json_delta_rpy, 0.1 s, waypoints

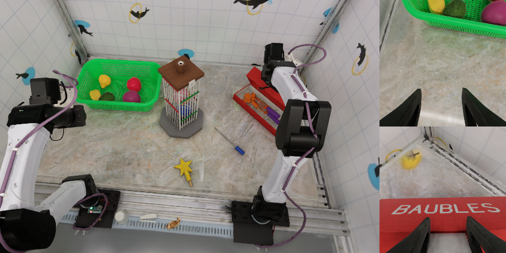R 490 -386 170, 48 -52 -71, -74 -68 0, 36. L 231 356 199, 55 12 -83, 21 -98 0, 40. Camera -156 -47 829, 52 2 -85, 8 -100 2

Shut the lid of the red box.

{"right": {"position": {"x": -23.9, "y": 22.2, "z": -6.0}, "rotation": {"roll": 0.8, "pitch": 2.0, "yaw": 0.6}, "grip": 0.64}, "left": {"position": {"x": 0.3, "y": -0.1, "z": 0.7}, "rotation": {"roll": 0.3, "pitch": -0.3, "yaw": 0.4}}}
